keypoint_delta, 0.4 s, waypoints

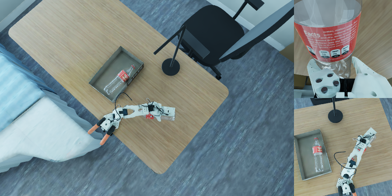R 91 1115 152, 42 91 4, 12 -10 99, 61. Camera 1191, 1 98 21, 100 -1 0

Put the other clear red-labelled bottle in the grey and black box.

R434463603497500584467501506
